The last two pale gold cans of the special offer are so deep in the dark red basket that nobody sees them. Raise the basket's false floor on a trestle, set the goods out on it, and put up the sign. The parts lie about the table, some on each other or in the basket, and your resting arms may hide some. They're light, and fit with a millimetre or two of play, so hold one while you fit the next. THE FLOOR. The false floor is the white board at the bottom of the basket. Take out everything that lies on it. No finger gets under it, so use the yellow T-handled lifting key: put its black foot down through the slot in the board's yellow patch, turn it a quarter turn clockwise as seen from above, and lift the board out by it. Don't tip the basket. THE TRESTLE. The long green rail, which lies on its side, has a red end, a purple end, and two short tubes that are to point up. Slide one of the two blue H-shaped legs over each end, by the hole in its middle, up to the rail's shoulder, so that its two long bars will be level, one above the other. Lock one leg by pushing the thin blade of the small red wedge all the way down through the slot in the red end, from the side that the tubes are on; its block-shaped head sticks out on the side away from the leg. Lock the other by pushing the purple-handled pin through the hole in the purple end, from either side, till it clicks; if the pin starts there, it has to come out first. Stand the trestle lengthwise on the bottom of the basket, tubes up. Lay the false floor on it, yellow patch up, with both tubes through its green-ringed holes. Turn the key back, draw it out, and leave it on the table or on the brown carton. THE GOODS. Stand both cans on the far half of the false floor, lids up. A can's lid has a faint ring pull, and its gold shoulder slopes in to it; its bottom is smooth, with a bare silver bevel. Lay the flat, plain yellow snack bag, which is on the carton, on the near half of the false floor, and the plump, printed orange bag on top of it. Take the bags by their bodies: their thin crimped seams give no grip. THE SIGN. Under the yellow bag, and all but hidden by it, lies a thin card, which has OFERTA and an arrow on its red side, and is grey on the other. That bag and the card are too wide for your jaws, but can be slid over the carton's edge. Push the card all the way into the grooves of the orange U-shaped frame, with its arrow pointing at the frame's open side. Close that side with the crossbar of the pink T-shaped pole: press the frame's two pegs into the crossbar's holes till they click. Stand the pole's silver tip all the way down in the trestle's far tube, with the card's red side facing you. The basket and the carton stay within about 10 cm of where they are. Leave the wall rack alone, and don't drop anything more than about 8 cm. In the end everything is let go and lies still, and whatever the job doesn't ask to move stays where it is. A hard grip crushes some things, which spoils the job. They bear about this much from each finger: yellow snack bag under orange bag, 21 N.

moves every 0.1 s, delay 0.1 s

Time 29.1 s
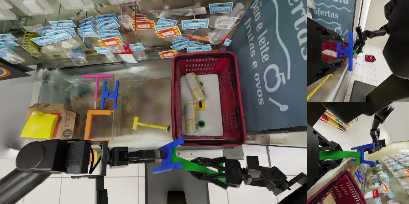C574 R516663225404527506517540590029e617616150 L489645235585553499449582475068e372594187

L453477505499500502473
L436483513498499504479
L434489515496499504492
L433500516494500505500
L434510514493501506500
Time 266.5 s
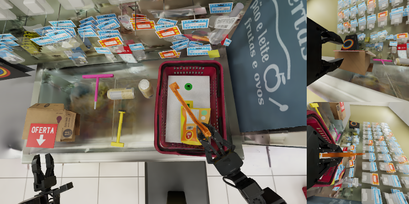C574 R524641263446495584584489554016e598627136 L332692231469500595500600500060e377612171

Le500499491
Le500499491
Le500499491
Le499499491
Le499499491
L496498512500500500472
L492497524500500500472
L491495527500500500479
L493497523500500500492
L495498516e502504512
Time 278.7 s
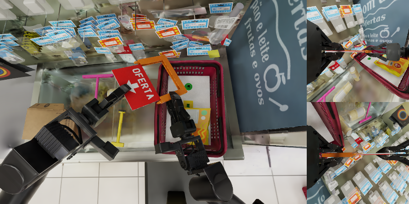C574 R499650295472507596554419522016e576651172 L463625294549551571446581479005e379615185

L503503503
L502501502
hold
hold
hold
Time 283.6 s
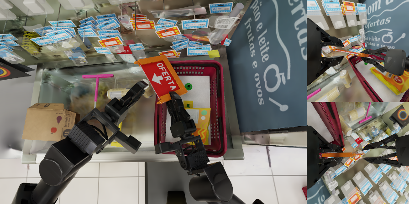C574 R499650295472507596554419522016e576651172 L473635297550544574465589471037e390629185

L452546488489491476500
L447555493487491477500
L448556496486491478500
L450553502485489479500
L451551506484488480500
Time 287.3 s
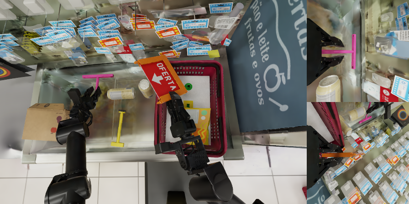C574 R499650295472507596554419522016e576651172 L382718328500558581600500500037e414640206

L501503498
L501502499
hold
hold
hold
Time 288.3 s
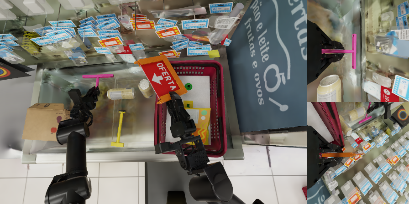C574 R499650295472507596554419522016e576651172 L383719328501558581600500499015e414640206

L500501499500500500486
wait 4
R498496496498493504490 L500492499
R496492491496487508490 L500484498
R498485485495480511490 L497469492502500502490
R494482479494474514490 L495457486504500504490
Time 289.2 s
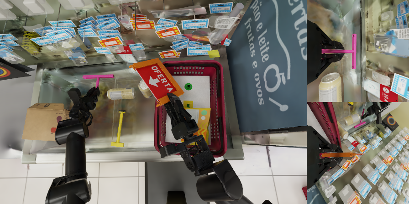C574 R496648292457509590557425535016e583648172 L384716326501560580600500499015e413641201

R494482474494472512490 L496453482510504515490
R491485470493472511490 L498455482516508525490
R486489462491472510490 L504456482516511528490
R482492457491472509490 L507455482514512528490
R476498451490473508490 L509448487514514527490
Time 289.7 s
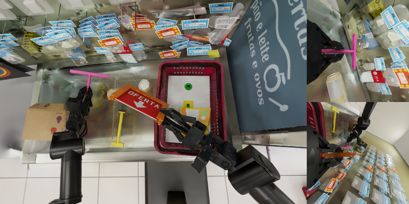C574 R488640273415505553543447573016e600640175 L383692319493540591593536492015e408644180

R473503448489476507490 L511447488513516527490
R470510445488481505490 L512448488511517527490
R469516444487485503490 L513447487511519527490
R470525446486492501490 L514447485510520527490
R471531448485497500490 L514449483509520526490
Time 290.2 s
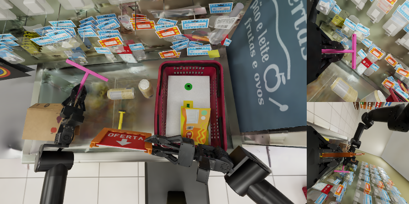C574 R474645245402505520517467593016e601639174 L391666313508520598559578479015e396635167

R475542455484505499490 L517451480509521526490
R479551463484511498490 L518455477508522526490
R488561475484515498490 L520460473507522526490
R494566486485518497490 L521462471507522526490
R502567500487520497490 L523468468507522525490
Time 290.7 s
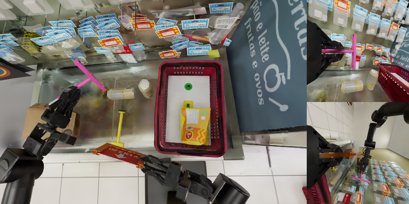C574 R466669229407515534533489594016e594641159 L401644301538518591507597477015e382618162

R505565508489520498490 L524471467507521525490
R508557512492516497490 L526477465507520526490
R509547513494512498490 L527480464507521526490
R506528509497507499490 L529485463507520526490
R502516504 L530488464507520527490
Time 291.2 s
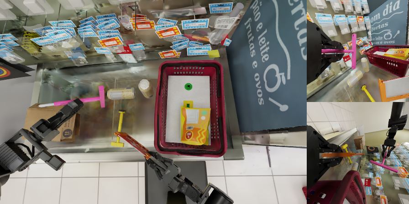C574 R469697234421525556557500582016e582644152 L415635283558534574455589494015e377608158

R500506502 L533494463507519527490
R500504501 L533498465508519527490
R499502501 L536504465507519527490
R499502501 L537508467507518528490
L540515468507519528490
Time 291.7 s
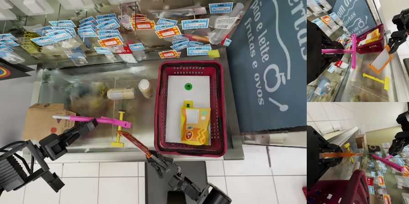C574 R469700235422526556558500581016e581645153 L432636265557558558420556522015e377605157

Re503500504 L542520469507519528490
Re503500504 L542527469506519528490
L542532470505520528490
L530527473503517522490
L519520475502513515490
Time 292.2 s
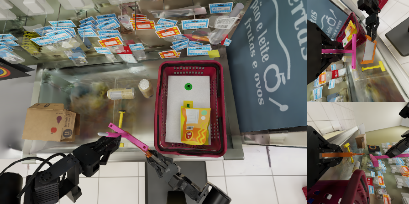C574 R469701235422526557559500581016e581645153 L450649251539577550415509551015e372597165

L508512483501506507490
L504507484500503502490
L500503493
L501500498
hold
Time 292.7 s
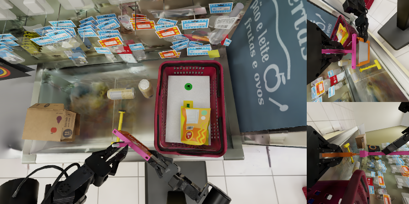C574 R469701235422526556558500581016e581645154 L453654244535581548419500559015e371594168

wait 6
R500502500 L499502501
R500505500 L499505501
R500504500 L499507499500499500490
R500502500 L499508499
R500502500 L500508498
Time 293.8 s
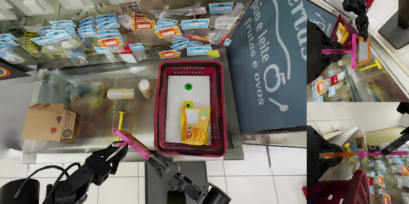C574 R469701235421525556558500581016e581646154 L453656245534580549419499558015e372595167

R500502500 L501507498
R501502499 L501504498
R501502499 L500502498
R500502500 L500501498
R500502500
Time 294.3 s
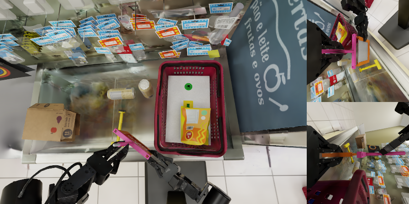C574 R469701235421525557559500581016e581646154 L453658245534580549419500558015e372596166

R501502499
R501502499
R500502499
hold
R501502499
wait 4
L499501501
L499502501
L499505501
L500508500
L500509499
L500509499
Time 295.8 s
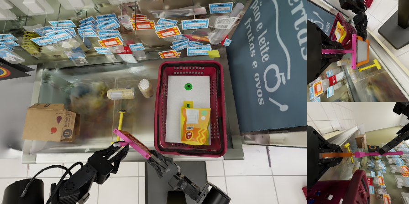C574 R469701235422525557559500581016e581646154 L453660245534580549419499558015e372597166

L500509500
L500510500
L500509500
L499509499
L499509498
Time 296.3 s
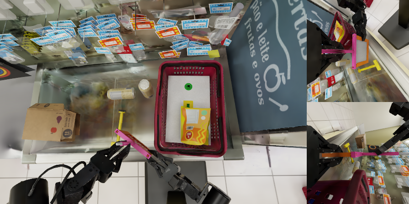C574 R469701235422525557559501581016e581646154 L453663245535580549419500558015e372598165

L499509498
L499506498
L498506497
L498506496
L498505496
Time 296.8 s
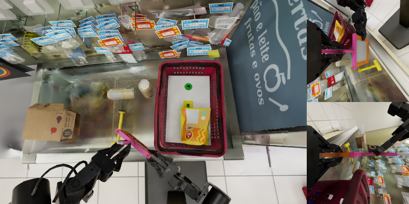C574 R469701235422525557559501581016e581646154 L453664246535579550419499558015e372598165

L498505496
L498506496
L498506496
L498505496
L498505496
L498506496
L498506496
L498505496
L498505496
L498506496498500500521
L498506496498500500521
L498504497498499500518
L500500500500500500507
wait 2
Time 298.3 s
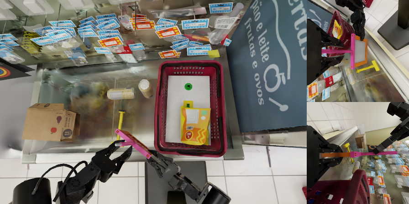C574 R469701235422525557559501581016e581646154 L453666245535580548418500558034e373598164

hold
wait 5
L490505490496496501500
L481510479493492501500
L468517472488486502500
L459524467484482502500
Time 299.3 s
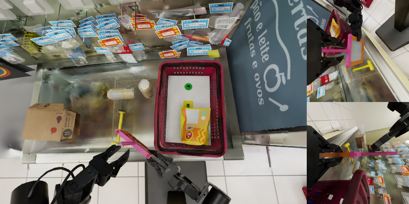C574 R469701235422525557559501581016e581646154 L448668239530584544414503552034e374600159

R500492500503499497490 L455526473484482503500
R500484500507498495490 L457526477484482502500
R497479500517497491490 L459524483485484502500
R492475501525495487490 L461523485485485503500
R486473500528494487490 L466519488486488503500
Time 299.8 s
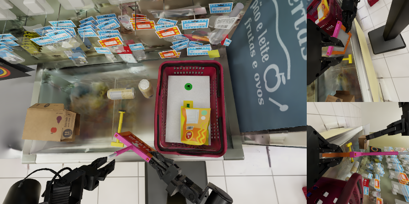C574 R470700233423528558554479582016e583645154 L428681226517595526403511522034e377600151

R485473501529493489490 L470516489488489502500
R484477499529493490490 L474511489490491502500
R485480500530493489490 L477508488490492502500
R485482499530493490490 L482504488492494503500
R485482499529493491490 L486501487494496503500
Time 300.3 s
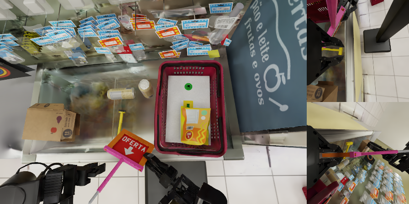C574 R465695232421516560533429562016e585646158 L415687219511599509401511503034e374596154

R486483499529493490490 L493499485495498502500
R486482499530493491490 L496497484496499502500
R486484499530493491490 L503496482498501501500
R486485499530493491490 L508496481500502501500
R487484499530493492490 L514499481501503501500
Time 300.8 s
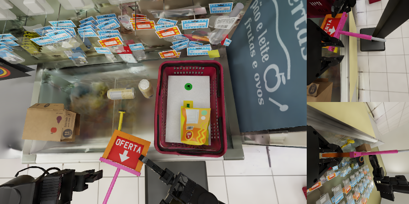C574 R461692230416503554508402518016e584647165 L414685212508600503400508501034e375595152

R487484499530494492490 L517501482502504502500
R488485500530494492490 L524507484502506501500
R488484499530494492490 L529511487503507501500
R490486500527495492490 L530516493504507501500
R490486500525495493490 L528519498504507500500
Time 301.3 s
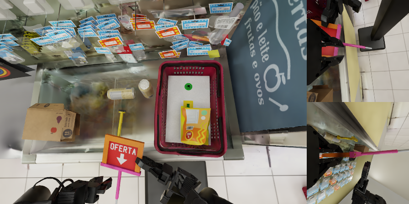C574 R458690228410493543490407465016e582649170 L425689205505600507401504511034e377598147

R491487500518496496490 L523516501502505500500
R493488502512498498490 L517513502502504500500
R494488501506498500490 L507507503
R494489501 L503502501
R495489501 L500500502
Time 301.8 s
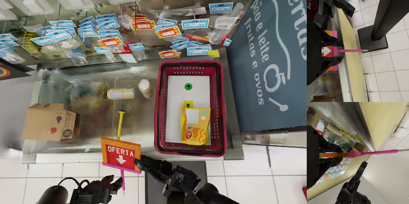C574 R456690228408491538485418444016e582649174 L433695205506599510402504518034e376600152

R495489500
R495489500 L499500502
R495489500 L499500502
R496492500
R497495500
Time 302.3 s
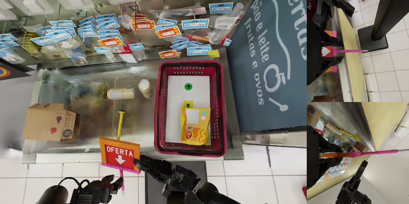C574 R456688228408490537486419444016e582649174 L433695205506599510402504518034e376601152

R498497500
hold
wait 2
L500512500499499499500
L500524500499498499500
L500525499
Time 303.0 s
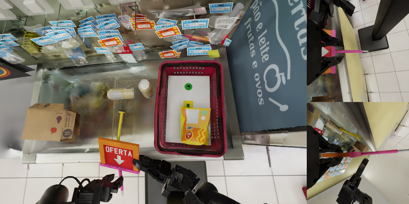C574 R455687228408489537487419443016e581649174 L433699205506599510401504517034e376601153

L502521500
L502515501
L501510501
L501508501
L501508501
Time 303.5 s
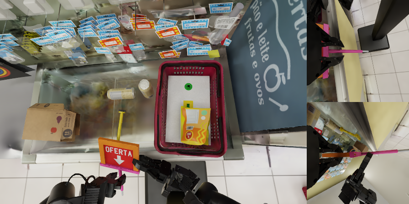C574 R455687228408489537487419443016e581649174 L433707206506599509401505516034e376604156

L501505500
L501502500
hold
hold
hold
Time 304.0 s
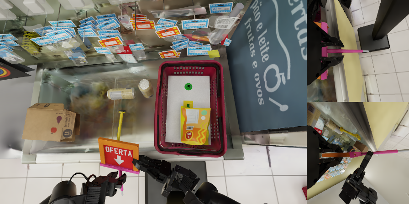C574 R455687228408489537487419443016e581649174 L433709206506599509401505516034e377605156

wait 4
L501500500500500499465
L500500500500500499465
L499500500500500500475
L500500499500500500486
L500500499500500500486
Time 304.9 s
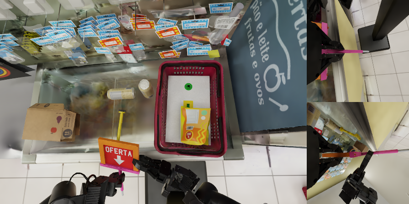C574 R455687228408489537487419443016e581649174 L433709206507599510401505516015e377605156

L500500499500500500486
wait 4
R500500500500501500520
R500500500500501500520
R500501500500500500517
R501504499500500499507
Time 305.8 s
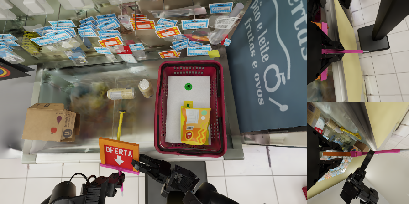C574 R455686228408488537488419443031e581649174 L433709205507599509401505516015e377605156

R501504500
R501503500
hold
hold
hold
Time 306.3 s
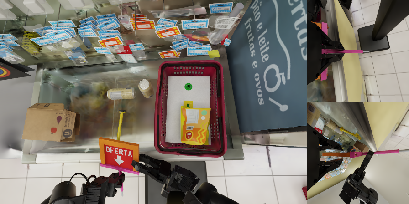C574 R455687228408489537487419443034e582649174 L433709205507599509401505516015e377605156

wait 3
R512501495
R523503491
R537505484
R545505479
R549507475 L508489508500501497490
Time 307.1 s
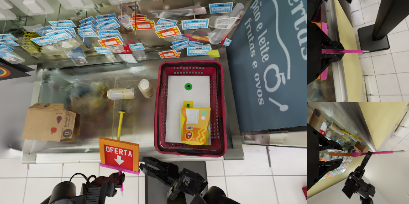C574 R466688224408489537487419443034e589646171 L433709206507599509401505516015e376605157

R548506474 L516479515500502493490
R547506472 L524466528499503489490
R546507470 L531459534497504486490
R541506472 L529458540498504487490
R538507474 L525460539498504489490
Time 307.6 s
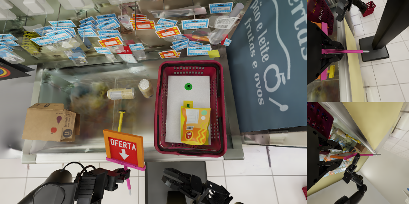C574 R490691211408488537487419443034e602637164 L447695214527596503405526518015e374603167

R527505482 L526460539498503489490
R518504488 L529458542499502488490
R508500495 L534456546500501488490
R503501498 L536455546499501488490
L538454545500500488490
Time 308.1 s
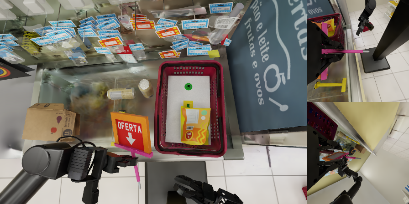C574 R501692205408489537487419443034e607632161 L461675230547588495414547519015e377609185

L537454545501499489490
L537455542501499491490
L537456543502498493490
L538456543504497494490
L538457542505497495490
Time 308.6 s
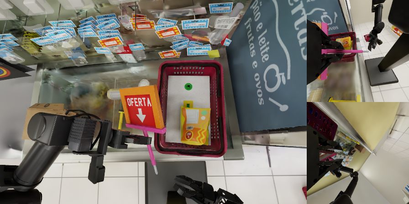C574 R501692205408489537487419443034e607632161 L479653252560580497421559516015e387616205

L538458541507496497490
L539459542508495499490
L538461544511494502490
L538462545513493504490
L539464546516493507490
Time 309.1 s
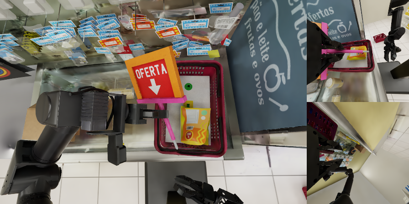C574 R501692205408489537487419443034e607632161 L496635274558580514419557515015e401615224

L539466547518492509490
L539470548522491512490
L537475549525490515490e543474532
L534486544526490516490e540475525
L528493543527490518490
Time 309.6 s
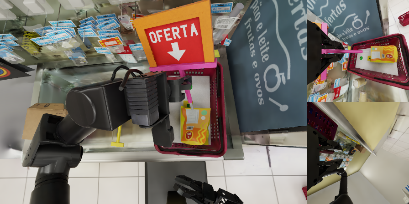C574 R501692205408489537487419443034e607632161 L512623301533578553406531514015e421608240

L522508536525492517490
L520517531524493515490
L512535518516495510490
L508548506509498505490e506515494
L501557501503499503490e498518492
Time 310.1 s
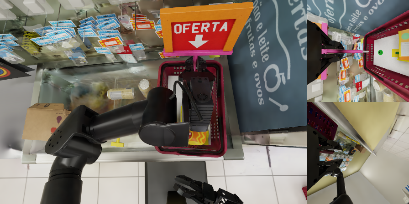C574 R501692205408489537487419443034e607632161 L521630318507555583400503506015e436608244

L497557500
L496543499
L497531498
L498514500
L498505500
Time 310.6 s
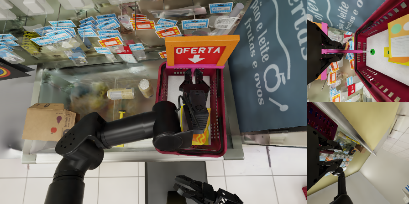C574 R501692205408489537487419443034e607632161 L521650318505554584400500506015e435615241

hold
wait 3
L499504504
L499509506
L500510503
L501507500
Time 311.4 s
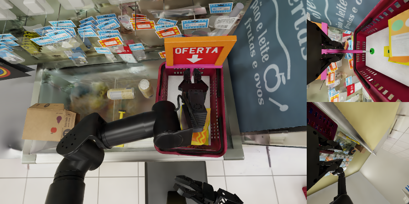C574 R501692205408489537487419443034e607632161 L520653320505554584400500505015e436616240

L502504499
L501502499
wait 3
L502501499
L503502499
L502506499
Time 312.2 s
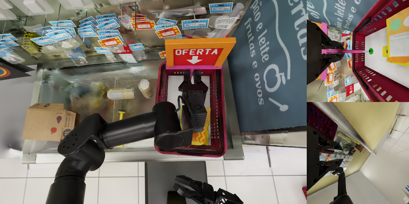C574 R501692205408489537487419443034e607632161 L520654319505554584400500506015e436616240

L501508500
L500510499
L500509499
L500514500
L500518500
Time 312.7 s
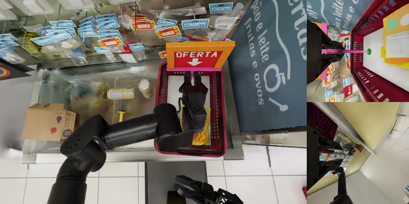C574 R501692205408489537487419443034e607632161 L521658319505554584400500506015e437618239

L499521499
L499521499
L499517499
L500514499
L500508499
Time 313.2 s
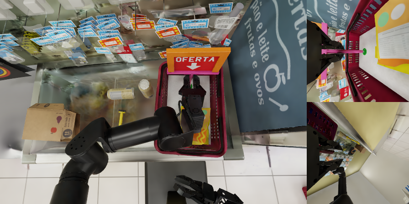C574 R501692205408489537487419443034e607632161 L521667319505554584400500506015e437621237

L500503499
L499502500
L499502500
L499502500
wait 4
L499501500499500500525
L499501499499500500525
L500500500500500500521
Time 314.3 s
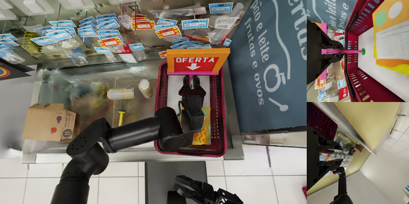C574 R501692205408489537487419443034e607632161 L521668319505554584400500506024e438621237

L500499500500500500509
hold
hold
hold
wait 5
L499492489500500500540
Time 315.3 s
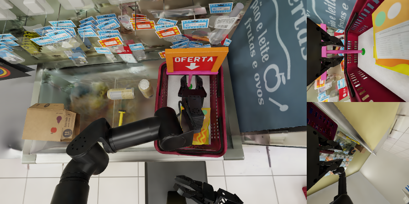C574 R501692205408489537487419443034e607632161 L521668319505555584400500506039e437621237

L498485478500500500540
L497481470500503498540
L494482467500504497524
L475485468498511494512
L460486469496518491505
